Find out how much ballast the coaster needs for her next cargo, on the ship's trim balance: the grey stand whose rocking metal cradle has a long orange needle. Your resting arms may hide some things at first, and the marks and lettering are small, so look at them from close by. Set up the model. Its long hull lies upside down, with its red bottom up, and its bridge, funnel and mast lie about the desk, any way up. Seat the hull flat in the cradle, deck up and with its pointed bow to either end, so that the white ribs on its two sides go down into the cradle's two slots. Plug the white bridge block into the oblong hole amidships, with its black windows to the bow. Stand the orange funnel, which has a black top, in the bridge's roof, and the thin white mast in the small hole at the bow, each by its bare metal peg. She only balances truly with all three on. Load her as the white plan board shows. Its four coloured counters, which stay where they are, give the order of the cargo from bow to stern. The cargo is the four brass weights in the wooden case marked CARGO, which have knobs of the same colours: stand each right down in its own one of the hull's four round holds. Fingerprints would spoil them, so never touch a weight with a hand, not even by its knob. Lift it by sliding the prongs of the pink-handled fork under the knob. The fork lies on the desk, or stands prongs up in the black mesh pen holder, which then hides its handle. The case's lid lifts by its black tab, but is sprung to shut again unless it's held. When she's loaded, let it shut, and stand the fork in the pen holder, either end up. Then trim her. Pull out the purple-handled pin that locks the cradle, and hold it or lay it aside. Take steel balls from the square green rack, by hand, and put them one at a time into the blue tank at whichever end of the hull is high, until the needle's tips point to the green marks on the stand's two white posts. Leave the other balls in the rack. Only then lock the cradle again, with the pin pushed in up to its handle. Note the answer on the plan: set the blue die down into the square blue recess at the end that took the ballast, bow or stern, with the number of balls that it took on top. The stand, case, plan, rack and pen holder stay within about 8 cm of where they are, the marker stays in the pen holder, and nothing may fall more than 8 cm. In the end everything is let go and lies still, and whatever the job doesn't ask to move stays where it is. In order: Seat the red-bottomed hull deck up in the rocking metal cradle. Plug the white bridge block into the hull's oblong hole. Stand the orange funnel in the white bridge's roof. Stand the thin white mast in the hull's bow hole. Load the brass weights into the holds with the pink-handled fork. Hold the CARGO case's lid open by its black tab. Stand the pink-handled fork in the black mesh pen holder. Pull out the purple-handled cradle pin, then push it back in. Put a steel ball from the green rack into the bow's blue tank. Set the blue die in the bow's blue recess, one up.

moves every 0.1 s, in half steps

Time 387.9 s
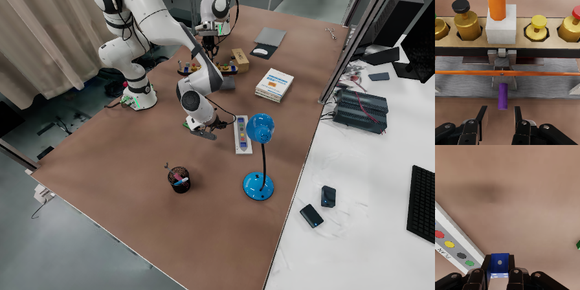C554 R502691420526589538408511539024e419557461 L486687561502581442400499495036e527562672

R568478468415486510490
R556488468422486509490
R545496468434488509490
R539502465441488509490
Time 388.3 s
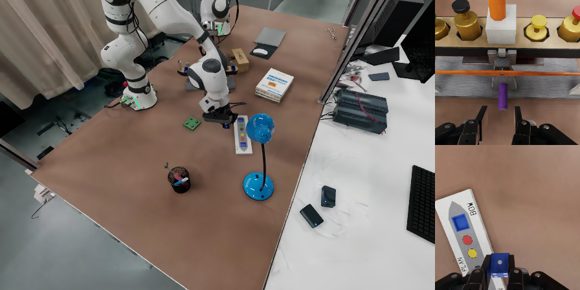C554 R511688417518598502405517525024e421555470 L486687561502581442400499495036e527562672

R538504467448490509490
R540506468451490508490
R546512469451490508490
R552516471451490508490
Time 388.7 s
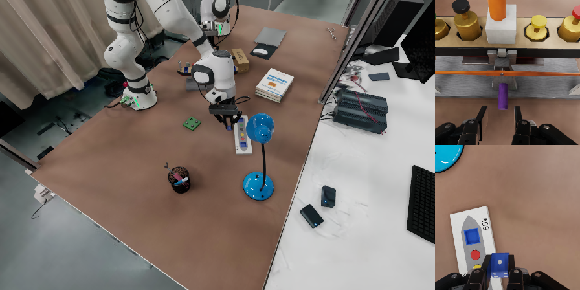C554 R514687413512597480403516517024e423555474 L486687561502581442400499495036e527562672

R562520470446488512490
R573522464442486515490
R586530458435484519490
R593538453430484524490
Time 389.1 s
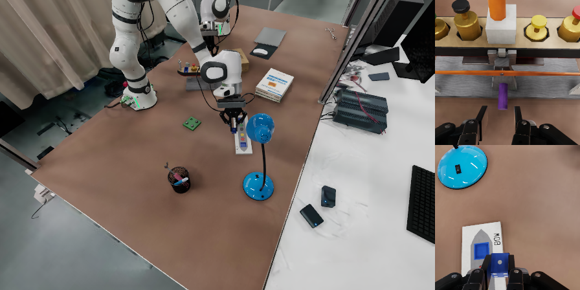C554 R520689409506587452401511507024e434560483 L486687561502581442400499495036e527562672

R594546451436488525490
R596552452443490522490
R576560462460492516490
R556566468476494509490e575590519
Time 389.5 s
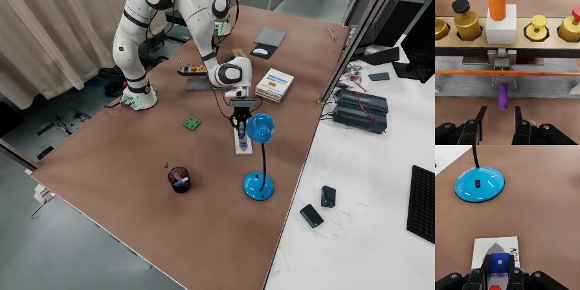C554 R529693406500574433400502502024e446571492 L486687561502581442400499495036e527562672

R535560477487494506490e552568503
R525550482492496505490
R521534489496496502490
R520526493
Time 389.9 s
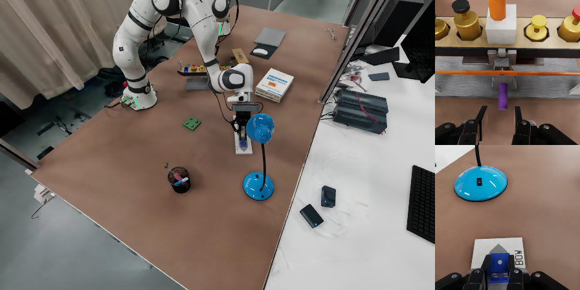C554 R531700403499571429400500502024e452578494 L486687561502581442400499495036e527562672

R519520495
R518518497
R515518498
R515520498
R514520499
R514520499
R514520499
R514520499
R514520499
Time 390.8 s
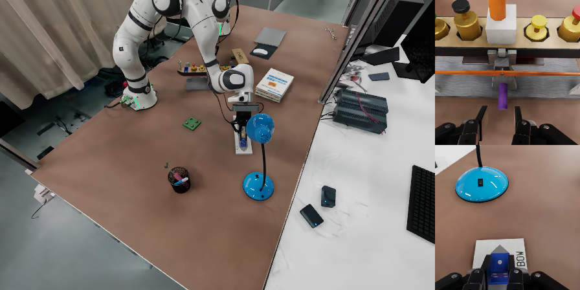C554 R531700403499570429400500501024e452579494 L486687561502581442400499495036e527562672

R514520499
R512516500
R509510501
R508504502
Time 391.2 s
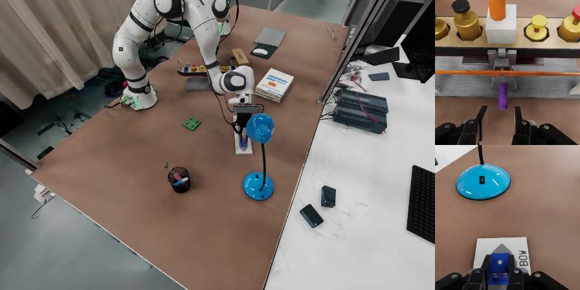C554 R532702403499570428400500501024e453581493 L486687561502581442400499495036e527562672

R505502503
R505502503
R503502502
R503504502
R503504502
R504504505
R504504505
R504502505
R505502503
R503502502
R503502502
R501510503
R498518503
R498524503
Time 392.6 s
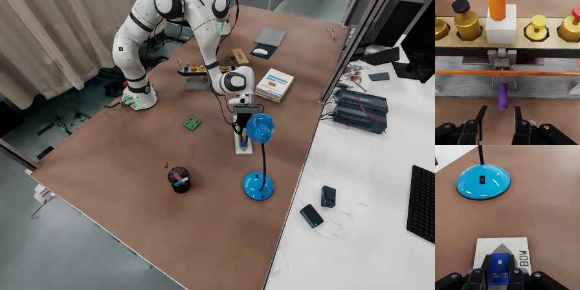C554 R532702402499570428400499501024e454581493 L486687561502581442400499495036e527562672

R500526504
R504526505
R507524504504498498490
R508518502505498496490
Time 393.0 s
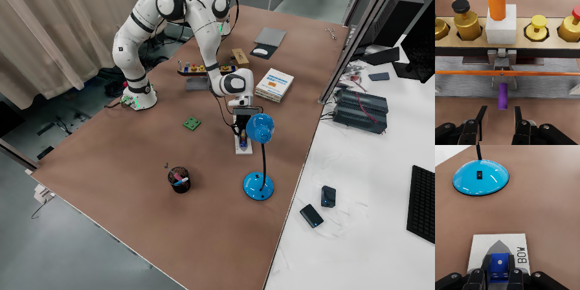C554 R532705402499570428400499501024e455583493 L486687561502581442400499495036e527562672

R508514502505498496490
R507512504504498498490
R504512505
R505512503
R505512503
R503510502
R503510502
R503510502
R503510502
R503510502
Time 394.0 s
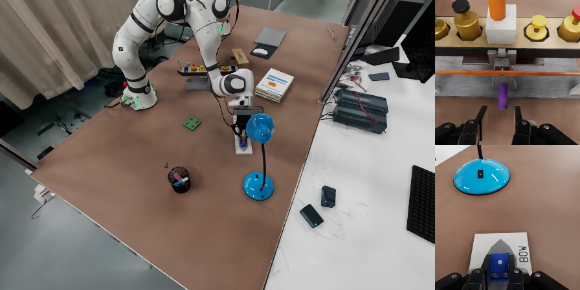C554 R532706403499570428400499500024e455583493 L486687561502581442400499495036e527562672

R503510502
R502508501
R502504501
hold
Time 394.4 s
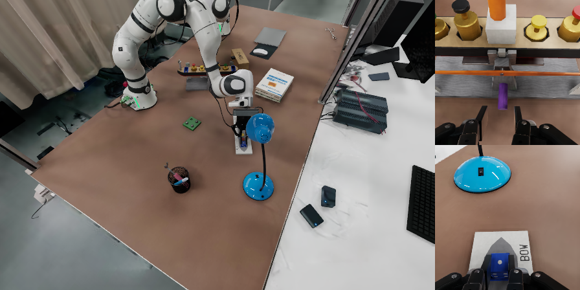C554 R532706403500570429400500500024e455583493 L486687561502581442400499495036e527562672

hold
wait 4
R501502503503500499515
R501502503503500499515
R501502503503500499515
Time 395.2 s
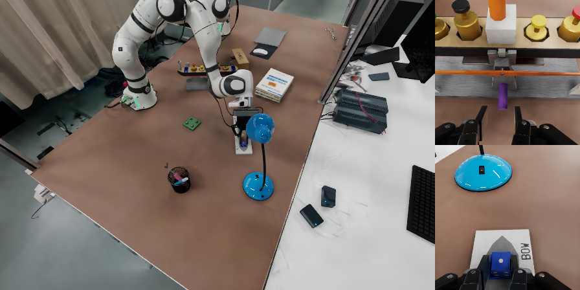C554 R533707403501571430400500500035e455583493 L486687561502581442400499495036e527562672

R497498501500500500508
R498492499
R497492498
R497492498
R497492498
R497492498
R497492498
R497492498
R497492498
R496492500
R496492500
R497494501
R497494501
R497494501
R497494501
R497494501
R497494501
R497494501
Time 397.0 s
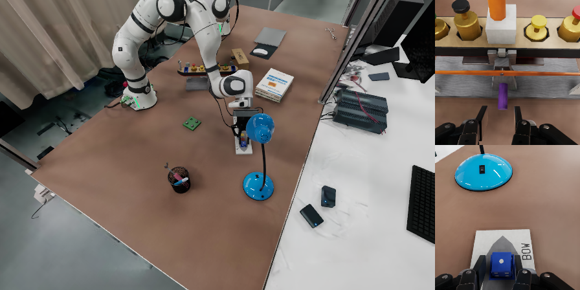C554 R533707403501571430400501499039e455583492 L486687561502581442400499495036e527562672

R496496502
R496498502
R495500501
R495500501
R493500500
R493488512
R494478522
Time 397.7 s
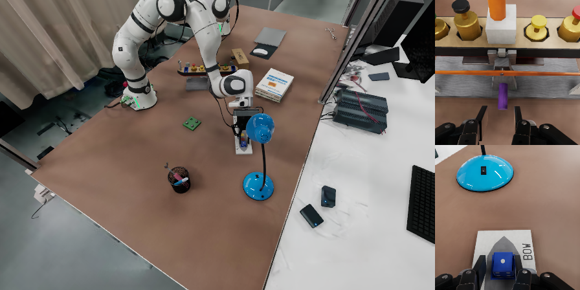C554 R533706403501571429400501499039e455583493 L486687561502581442400499495036e527562672

R494462538
R488448551
R484446554
R481448552
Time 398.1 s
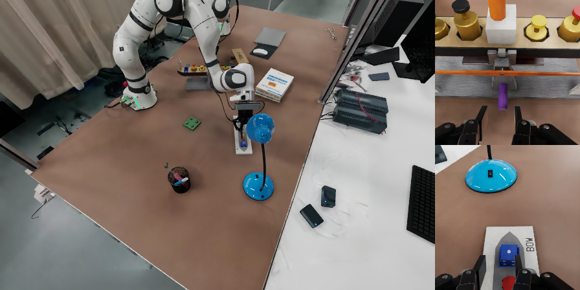C554 R535701409502570429400501498039e453580496 L486687561502581442400499495036e527562672

R477460538
R476470528
R476480516
R479488508
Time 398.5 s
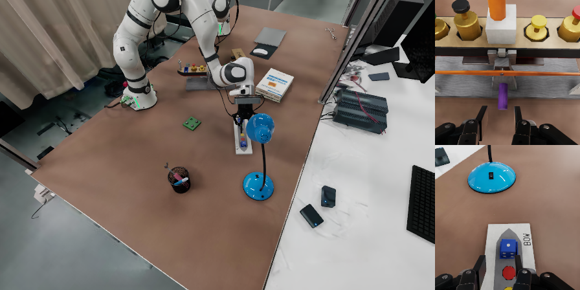C554 R535697413502571429400501498039e450576497 L486687561502581442400499495036e527562672

R481492505
R484494504
R484494504
R485494505
R485494505
R486494503
R486494503
R486494503
R486494503
R486494503
R488494504
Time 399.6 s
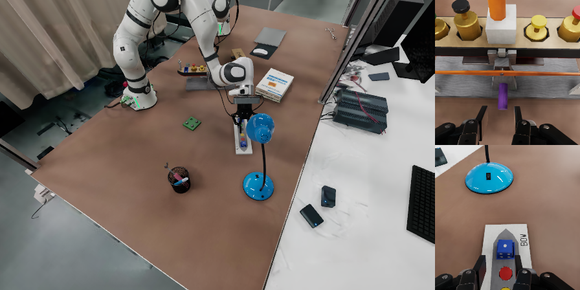C554 R533697413501571429400501499039e449575497 L486687561502581442400499495036e527562672

R491494507
R494496506
R498500503
hold
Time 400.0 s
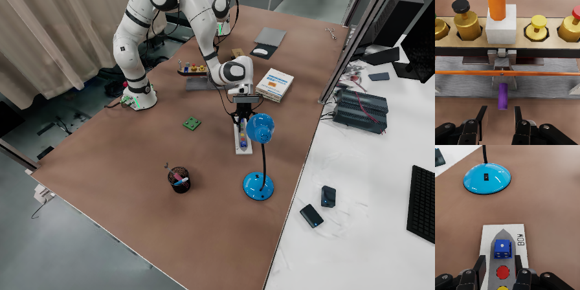C554 R532696413501571429400501500039e449574497 L486687561502581442400499495036e527562672

hold
hold
hold
hold
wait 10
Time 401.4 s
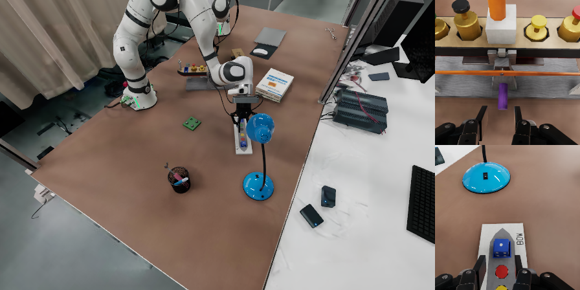C554 R532696413500571430400500500039e449574497 L486687561502581442400499495036e527562672

hold
hold
hold
hold
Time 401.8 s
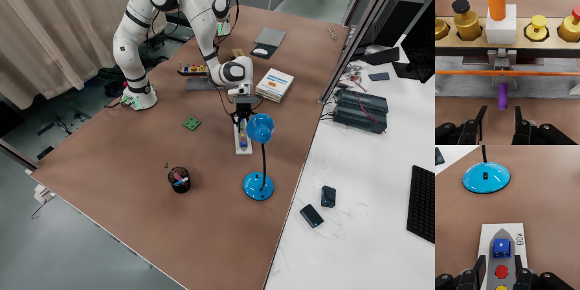C554 R532696413500571430400500500039e449574497 L486687561502581442400499495036e527562672

done
